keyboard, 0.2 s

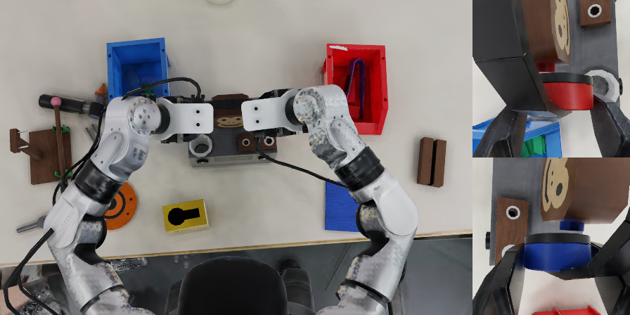R 52 779 286, -46 86 23, -13 -32 94, 46. L -72 778 278, 47 84 27, 0 31 -95, 46. Camera 922, 0 97 26, 100 0 0

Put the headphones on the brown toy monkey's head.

R> a1 f3 w3 x15 L> f3 w4 x15
